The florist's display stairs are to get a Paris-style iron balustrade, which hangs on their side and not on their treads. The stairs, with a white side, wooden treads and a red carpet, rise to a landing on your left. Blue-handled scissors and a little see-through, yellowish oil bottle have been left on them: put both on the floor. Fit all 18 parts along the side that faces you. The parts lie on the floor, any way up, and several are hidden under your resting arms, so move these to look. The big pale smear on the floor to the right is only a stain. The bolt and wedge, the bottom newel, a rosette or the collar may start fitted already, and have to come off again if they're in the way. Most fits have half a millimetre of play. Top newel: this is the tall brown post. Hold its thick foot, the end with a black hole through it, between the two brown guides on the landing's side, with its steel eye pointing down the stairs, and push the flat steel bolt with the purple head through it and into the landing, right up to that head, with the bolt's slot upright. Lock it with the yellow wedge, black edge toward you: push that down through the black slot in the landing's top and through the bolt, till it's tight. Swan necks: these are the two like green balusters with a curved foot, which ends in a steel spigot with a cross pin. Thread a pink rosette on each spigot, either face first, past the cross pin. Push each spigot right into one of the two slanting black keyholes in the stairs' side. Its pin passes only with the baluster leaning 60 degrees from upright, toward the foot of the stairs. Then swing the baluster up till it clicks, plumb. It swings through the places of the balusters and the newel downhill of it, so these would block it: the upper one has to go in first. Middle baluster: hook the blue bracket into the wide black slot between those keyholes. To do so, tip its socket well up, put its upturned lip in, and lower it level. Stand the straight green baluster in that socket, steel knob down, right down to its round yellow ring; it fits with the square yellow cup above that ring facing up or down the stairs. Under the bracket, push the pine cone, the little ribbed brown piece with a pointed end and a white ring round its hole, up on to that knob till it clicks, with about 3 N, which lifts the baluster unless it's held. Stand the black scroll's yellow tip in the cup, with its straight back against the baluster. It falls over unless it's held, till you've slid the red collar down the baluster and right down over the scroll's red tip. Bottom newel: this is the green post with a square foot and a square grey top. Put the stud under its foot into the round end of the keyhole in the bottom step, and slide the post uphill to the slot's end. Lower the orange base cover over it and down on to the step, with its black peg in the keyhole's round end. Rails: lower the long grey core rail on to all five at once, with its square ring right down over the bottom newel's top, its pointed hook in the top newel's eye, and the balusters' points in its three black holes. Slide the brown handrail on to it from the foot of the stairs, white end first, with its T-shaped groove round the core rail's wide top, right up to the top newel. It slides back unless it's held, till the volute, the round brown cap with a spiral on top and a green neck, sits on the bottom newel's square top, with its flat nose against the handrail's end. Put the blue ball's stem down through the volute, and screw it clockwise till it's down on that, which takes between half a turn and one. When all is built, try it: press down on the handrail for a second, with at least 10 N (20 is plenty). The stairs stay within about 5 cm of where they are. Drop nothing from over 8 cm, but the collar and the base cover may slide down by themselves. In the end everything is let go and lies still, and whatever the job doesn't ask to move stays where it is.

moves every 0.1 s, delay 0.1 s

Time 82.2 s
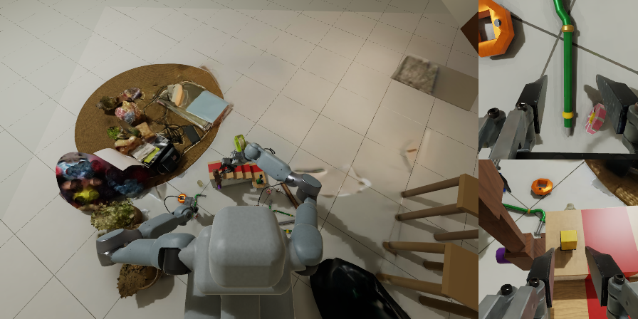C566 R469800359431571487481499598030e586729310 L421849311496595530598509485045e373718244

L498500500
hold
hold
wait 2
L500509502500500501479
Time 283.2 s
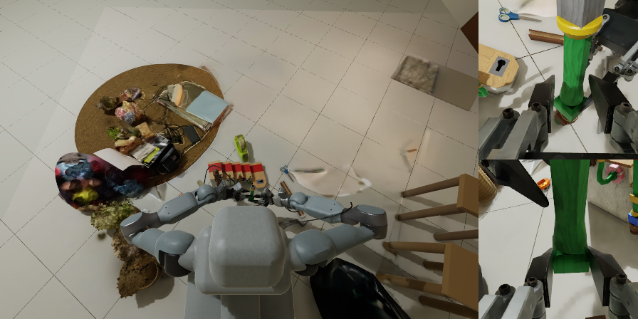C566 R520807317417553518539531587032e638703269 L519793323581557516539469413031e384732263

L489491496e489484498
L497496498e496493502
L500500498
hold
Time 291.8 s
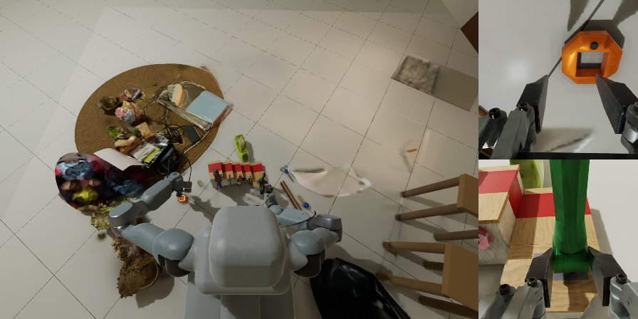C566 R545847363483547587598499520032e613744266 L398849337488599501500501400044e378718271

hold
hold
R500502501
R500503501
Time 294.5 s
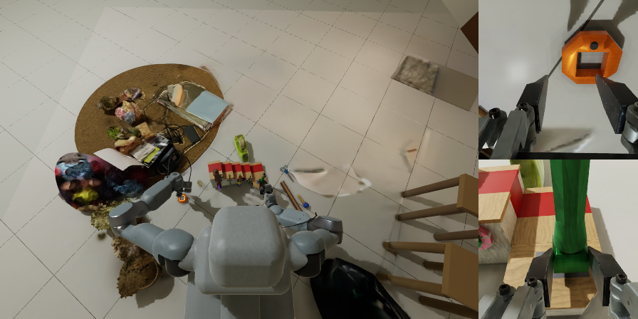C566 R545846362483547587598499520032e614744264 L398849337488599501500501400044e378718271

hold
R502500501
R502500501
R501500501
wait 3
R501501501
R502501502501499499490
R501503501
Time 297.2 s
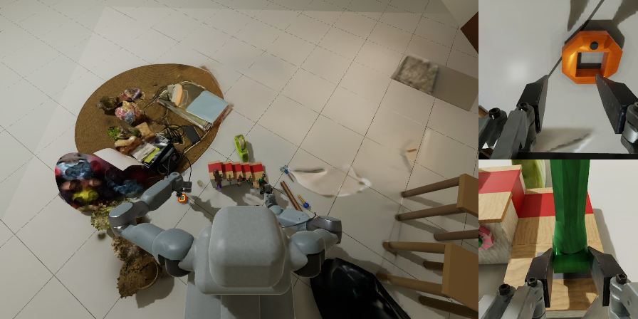C566 R544847362482546587598499520032e613745264 L398849337488599501500501400044e378718271

R504503501
R504504501
R503505501
R503505501
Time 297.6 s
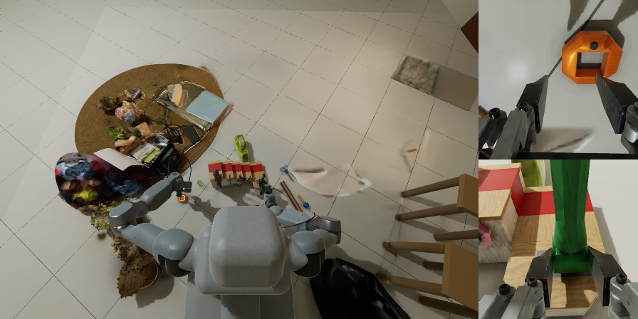C566 R544847362483545587598499520032e612746264 L398849337488599501500501400044e378718271

R503507500
R503508499e497505494
R504508498e498504494
R504508496
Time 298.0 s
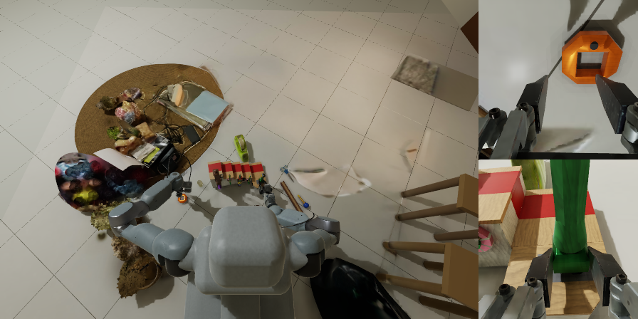C566 R544847363482544588598500520032e611747263 L398849337488599501500501400044e378718271

R504508496
R504508496
R504508496
R504508496
R504508496
R504508496
R504508496
R504508496
R504508496
R504508496
R504508496
R505504496
R505499496
R505495496
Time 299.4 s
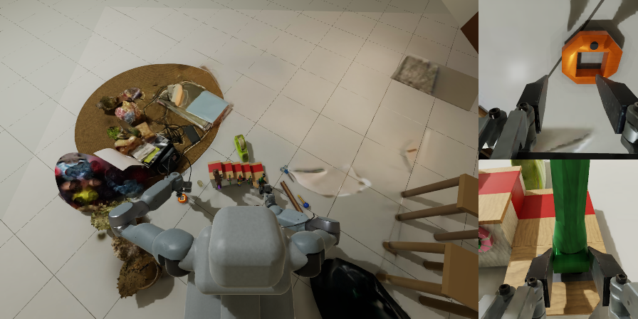C566 R544847363483545587598499520032e612746263 L398849337488599501500501400044e378718271

R504491499
R503494501
R503497502
R504499502
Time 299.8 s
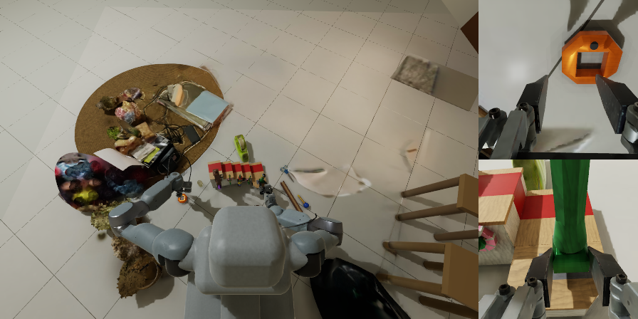C566 R544845362483546587598499520032e614745262 L398849337488599501500501400044e378718271

R504499502
R504500502
R504500502
R504500501
R503500501
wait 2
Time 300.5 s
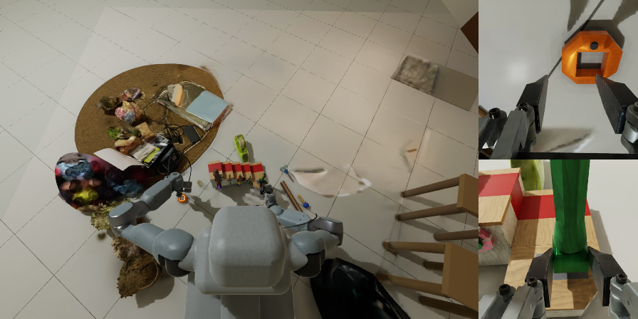C566 R545845362483546587598499520032e614745263 L398849337488599501500501400044e378718271

hold
R501503502
R501506502500499499490
R499504502
R497501500
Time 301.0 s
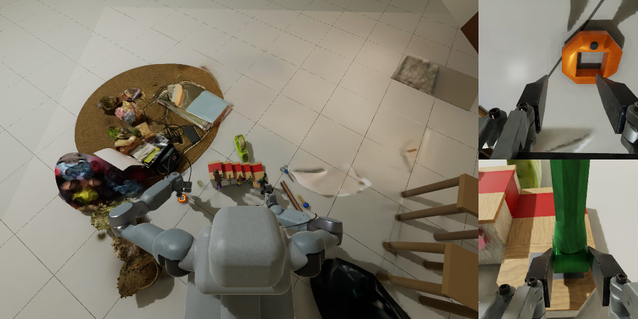C566 R547847363484546587598498519032e613745263 L398849337488599501500501400044e378718271

R496500499
R496500498
R496500498
R496500499
R496500499
R497500499
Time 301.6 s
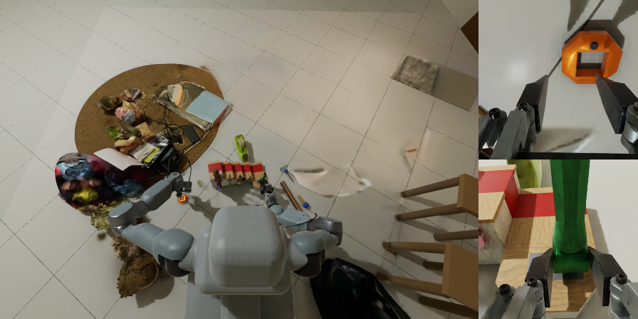C566 R546847363483546587598498520032e613745263 L398849337488599501500501400044e378718271

hold
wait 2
R499501500
R498501500
hold
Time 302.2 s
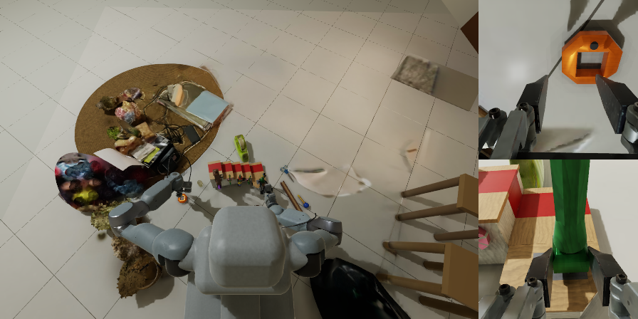C566 R545847363483546587598499520032e613745263 L398849337488599501500501400044e378718271

R501502501
R502503501
R502504501
R502505500
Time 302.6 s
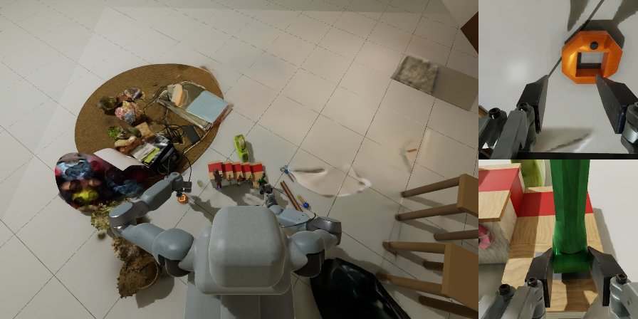C566 R545847363482546587598498521032e612746263 L398849337488599501500501400044e378718271

R502505500
R503507499
R503508498
R503508497
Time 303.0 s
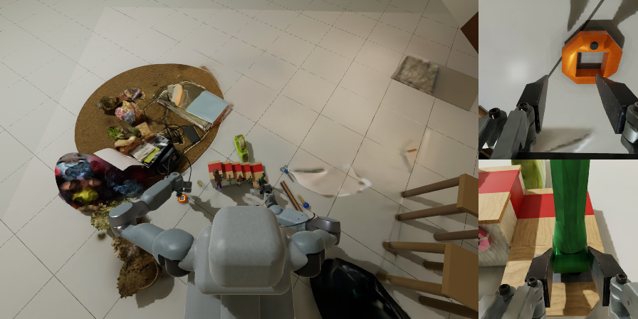C566 R544847364482545588598499521032e611747263 L398849337488599501500501400044e378718271

R504508497e498504495
R504508496
R504508495
R504508495
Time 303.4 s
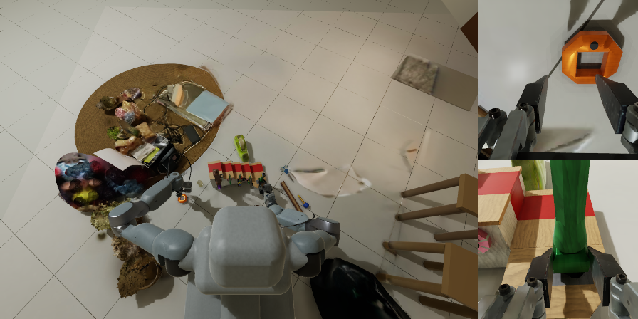C566 R544847364482544588598499521032e611747262 L398849337488599501500501400044e378718271

R504508495
R504508495
R504508495
R504508495
R504508495
R504508495
R504508495
R504508495
R504504496
R503500496498501499490
R504498495
R504497496
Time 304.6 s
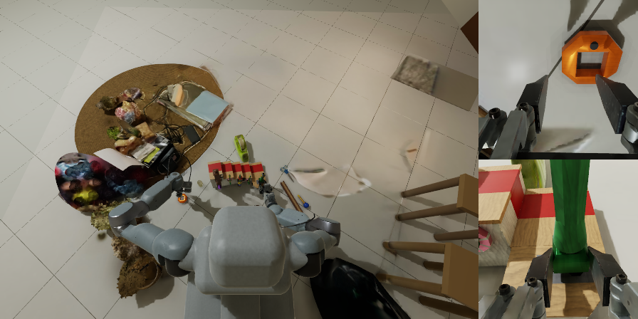C566 R544847363482546587598499520032e612747262 L398849337488599501500501400044e378718271

R505499497
R504501498
R504502498
R504501499
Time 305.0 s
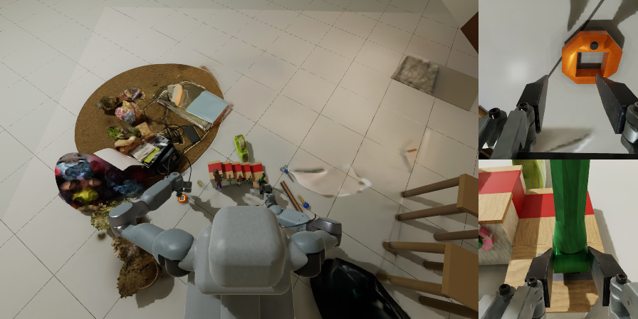C566 R544847363482546587598499520032e612746262 L398849337488599501500501400044e378718271

R504501499
R504501499
R503501500
R502501500
hold
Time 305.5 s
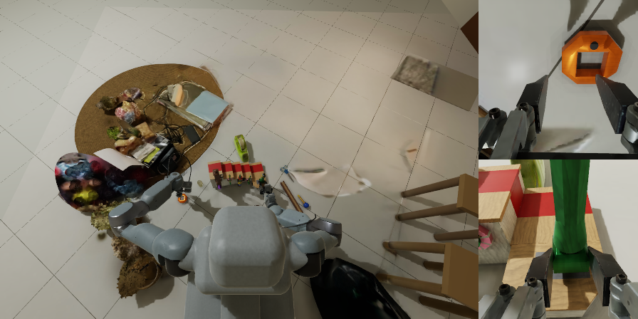C566 R545847362483546587598499520032e613746262 L398849337488599501500501400044e378718271

hold
R502501500
R502501500
R502501500
R501502500
hold
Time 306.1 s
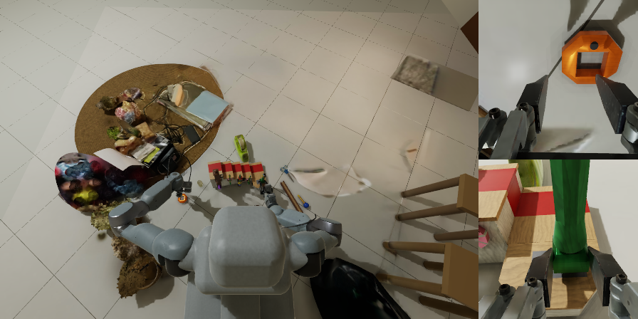C566 R546847362483546587598498520032e613746262 L398849337488599501500501400044e378718271

hold
hold
hold
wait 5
R499501500
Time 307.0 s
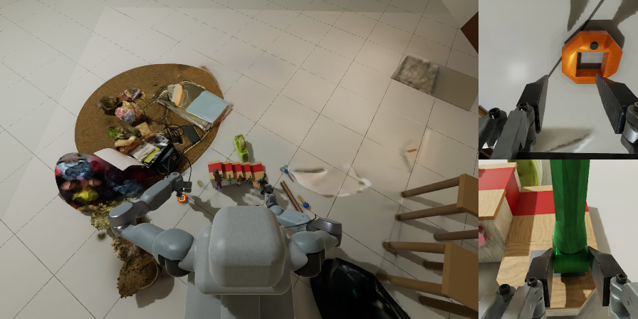C566 R546847362483546587598498520032e612746262 L398849337488599501500501400044e378718271

R499501500
hold
hold
R499501500
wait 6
R499501500
R499502499
R499502499
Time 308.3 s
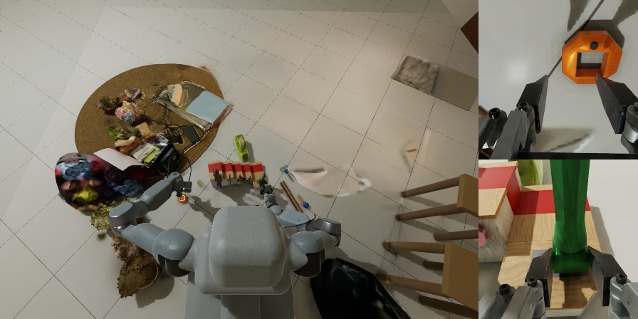C566 R545848363483546587598498520032e612747262 L398849337488599501500501400044e378718271

R499502499
R499502499
R499503499
R500503499
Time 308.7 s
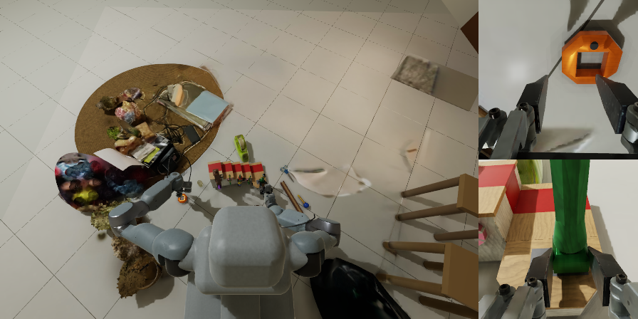C566 R545849363484546587598498520032e611747262 L398849337488599501500501400044e378718271

R500503499
hold
hold
hold
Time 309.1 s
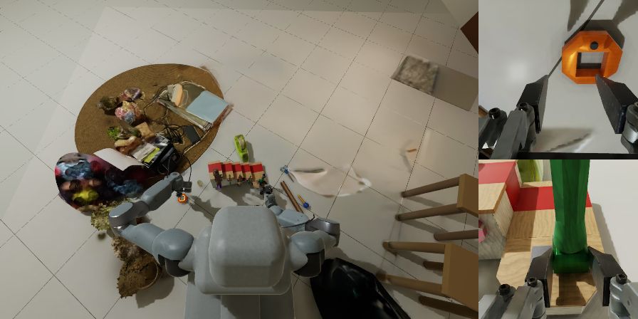C566 R545849363483546587598498520032e611748262 L398849337488599501500501400044e378718271

hold
R498500500
R495500500
R493500499
R492500498
R492500498
R491500497
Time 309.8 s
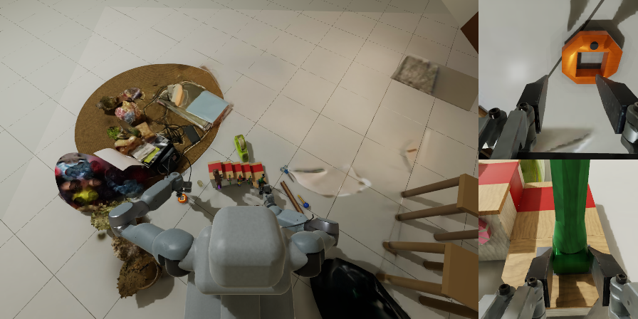C566 R544849363484546587598498519032e610748262 L398849337488599501500501400044e378718271

R490500497
R487500496
R485500496
R483500495
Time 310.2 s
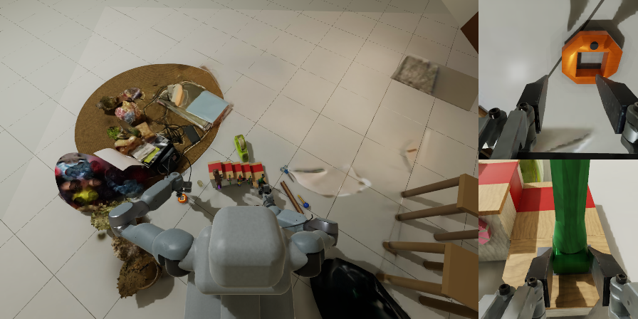C566 R544849363485546588598497518032e609749262 L398849337488599501500501400044e378718271

R483500495
R484500496500498502490
R484500496500497502490
R484500496499497502490
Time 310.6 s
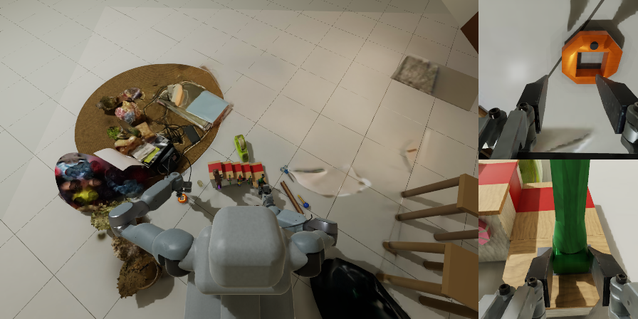C566 R544849363486545588598497517032e609749262 L398849337488599501500501400044e378718271

R484500496499497502490
R484500496499497502490
R484500496499497502490
R484500496499497502490
R484500496499497502490
R484500496499497502490
R484500496499497502490
R484500496499497502490
R484500496499497502490
R488500497499497502490
R492500497499497502490
R495500498
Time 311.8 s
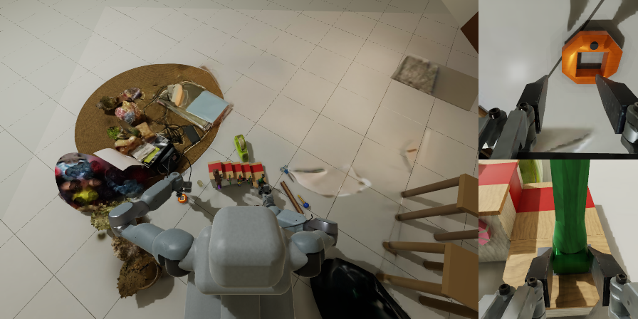C566 R544849363485546588598498518032e609749262 L398849337488599501500501400044e378718271

R499500499
R500500499
R501500499
R500500499
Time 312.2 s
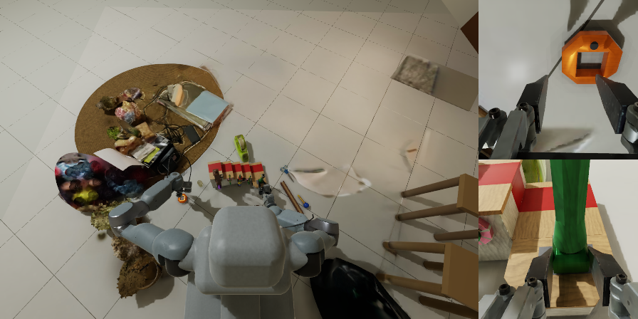C566 R543849362483546587598499520032e610748262 L398849337488599501500501400044e378718271

R498500499
R497500499
R496500498
R494500498
R493500498
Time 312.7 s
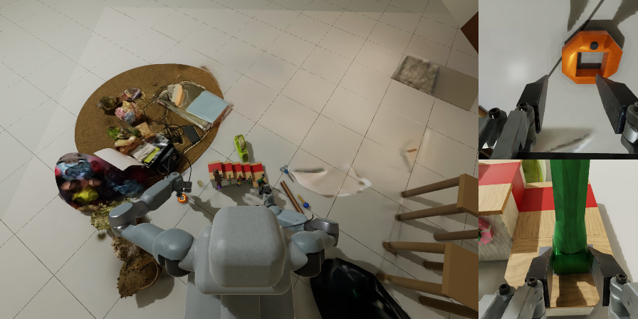C566 R543849362483546587598499519032e610748262 L398849337488599501500501400044e378718271

R493500498
R494500498e498503496
R494500498e498503496
R494500498
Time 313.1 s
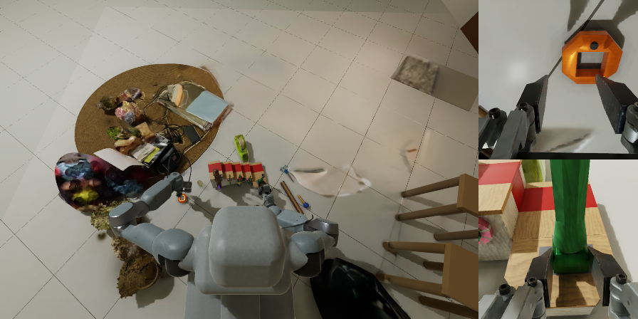C566 R543849362484546587598499519032e610749261 L398849337488599501500501400044e378718271

R494500498
R494500498
R494500498
R494500498
R494500498
R494500498
R494500498
R494500498
R494500498
R494500498
R493500499
R492500498
R491500498
R490500498
R489500497
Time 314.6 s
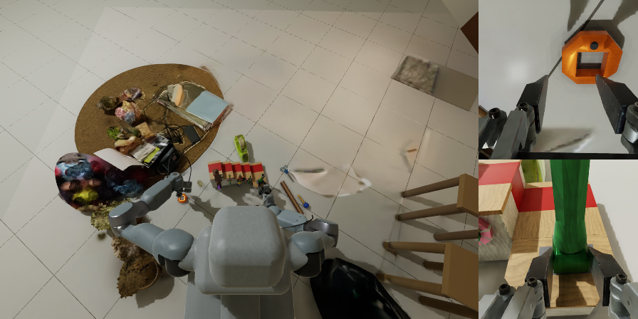C566 R543849362484546588598498518032e609749261 L398849337488599501500501400044e378718271

R487500497
R486500497
R485500497
R484500496
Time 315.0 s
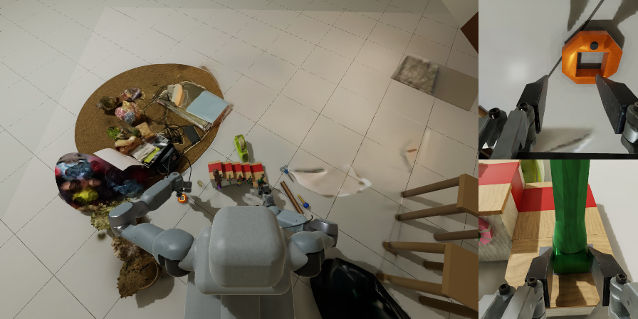C566 R543849362485546588598498518032e609749261 L398849337488599501500501400044e378718271

R484500496
R484500497500497502490
R484500497500497502490
R484500496499497502490
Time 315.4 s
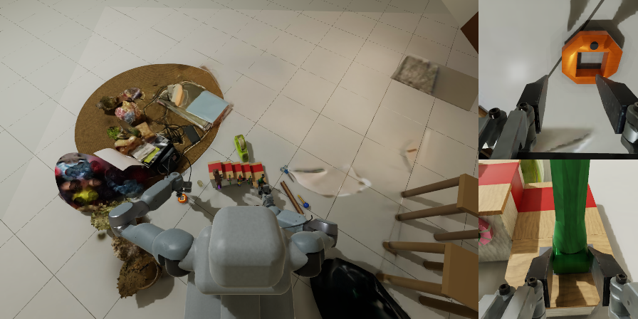C566 R543849362485545588598498518032e609749261 L398849337488599501500501400044e378718271

R484500496
R484500497
R484500497
R484500496
R484500496
R484500497
R484500497
R484500496
R484500496
R486500497500497501490
R487499497500497501490
R488499497500497502490
R489500497499496502490
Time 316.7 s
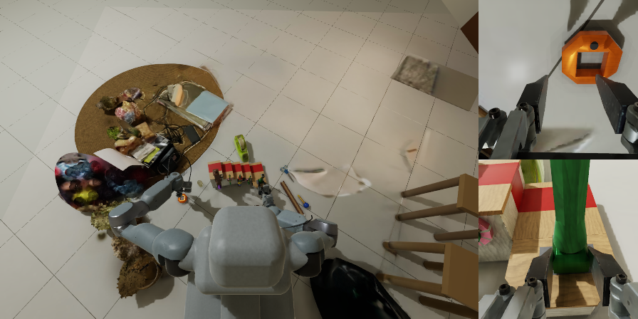C566 R542849362484545588598499519032e609749261 L398849337488599501500501400044e378718271

R490500498
R497500499
R496500499
R495500499
R494500498
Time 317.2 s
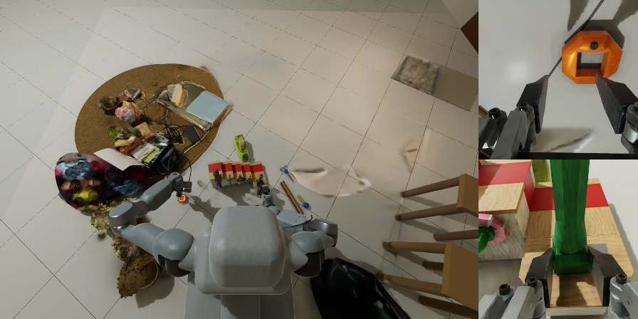C566 R540849362482546587598500521032e609749261 L398849337488599501500501400044e378718271

R493500498
R492500498
R491500498
R491500498
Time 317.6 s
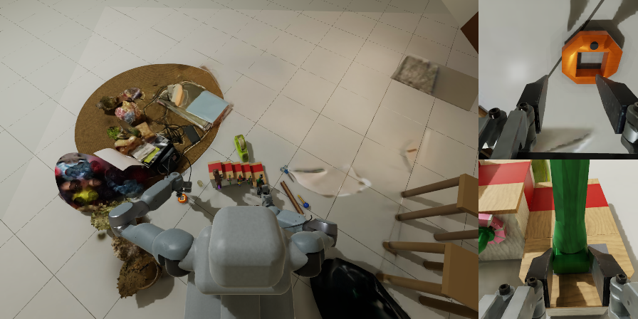C566 R540849362482546587598499520032e609749261 L398849337488599501500501400044e378718271

R491500498
R491500498
R491500498
R491500498
R491500498
R491500498
R491500498
R491500498
R491500498
R491500498
R491500498
R491500498
R491499498
R490499497
R490500497
R491500498
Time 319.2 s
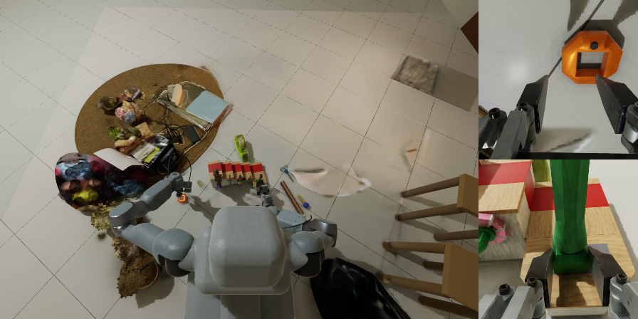C566 R540849362483546587598499520032e608750261 L398849337488599501500501400044e379719272

R491499498
R491499498
R491500498
R491500498
R491499498
R491499498
R491500498
R491500498
R491499498
R491499498
R491500498
R494500499500500500514 L500513500499500500492
R498500500500500500513 L499525500499500500492
R499499499500499500511 L497529498499500500495
R503498499 L494527496
R506495493 L495519498
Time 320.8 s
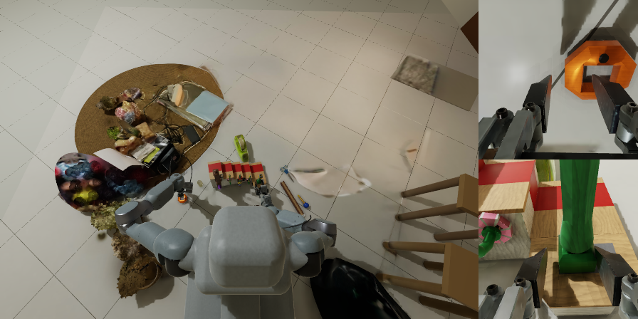C566 R538849361482546587598500520044e608750261 L398858338488599501500501400037e381723273

R507492488 L496513497
R508489481 L497506499
R507486478 L499503498
R505491486 L500501498
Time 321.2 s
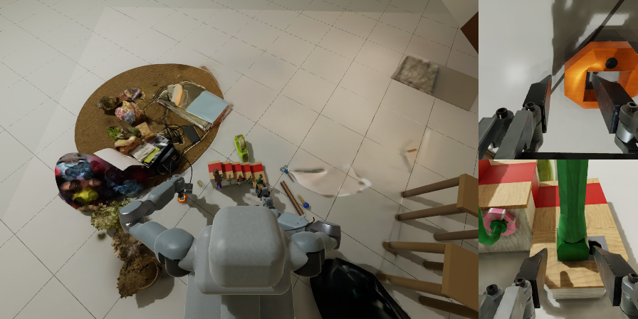C566 R540846354482546587598499521044e612747258 L397862337488599501500501400037e383725274

R502496496 L501501498
R502497502
R504497502
R503498502
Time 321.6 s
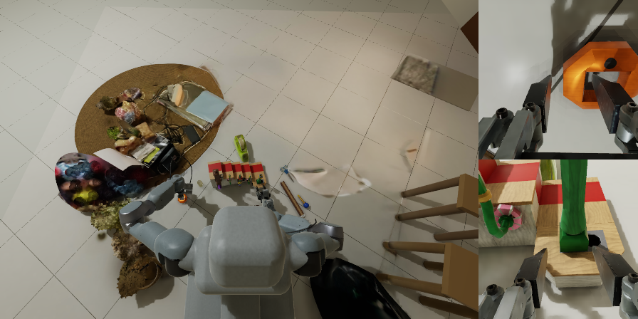C566 R540845352482546587598499521044e614746257 L397862337488599500500500400037e383725274

R502499502
hold
L500500500500500500462
L500500500500500500462
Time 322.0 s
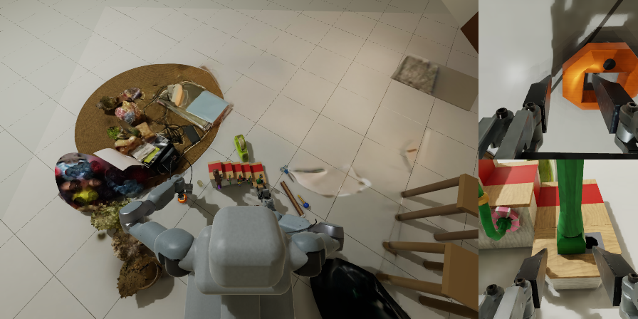C566 R541845353482546587598499521044e614746257 L397862337488599500500500400025e383725274

L500500500500500500476
L500500500500500500483
L500500500500500500483
L500500500500500500483
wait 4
R491488487500488493537 L502480497501499500490
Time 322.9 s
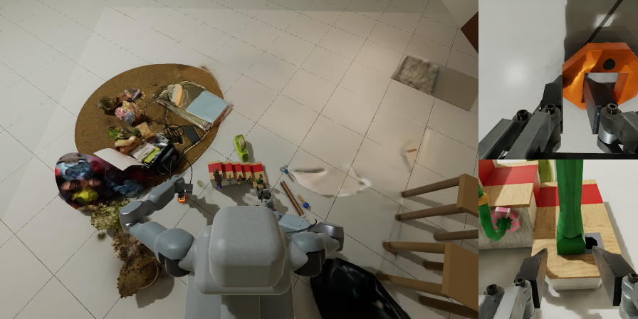C566 R541845353482546587598499520044e615745257 L397862337488599500500500400018e383724273

R482475475501476486537 L504461493501497500490
R478467470501471485525 L517456478503489498490
R473466468500471486508 L531459466506483497490
R474466469500471486500 L537464451505482497490
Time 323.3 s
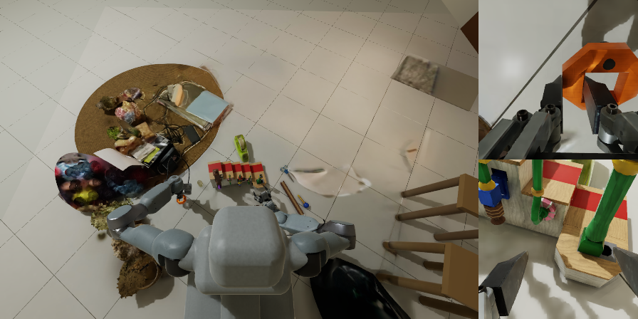C566 R533835341462552576580477555080e625733259 L401847327488599503517505402018e375715265

R473466468500471486500 L537465451505483492490
R483477482500483492500e512481499 L523478473503491495490
R492489494500495499500e503496496 L505492492500497504490e505442571
R489486485500488494500 L514483483502490505490e510433579
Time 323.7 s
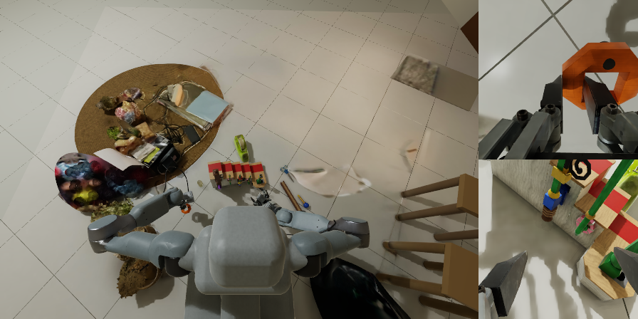C566 R527826334451558565560468573080e632723261 L411839314496600505533506406018e369704258

R482476472500475486500 L515467462503482505490e508426562
R476465470501471485500 L509453442504474507490e500430530
R475463470501471486500 L507444427504469507490e493445497
R475465469500471486500 L517443420504467504490e489467474
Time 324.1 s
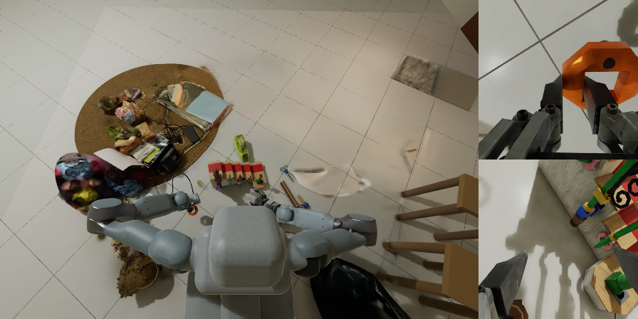C566 R520817321444570544518459589080e635715265 L421830304494599510553512416018e370691271

R476465470501471485500 L534447424504468500490e490488469
R479469474501475487500 L550460450505466497490e501508500
R479473476500479490500e493498520 L557474476507466495490
R487484486500489495500e496501510 L555487502508468496490
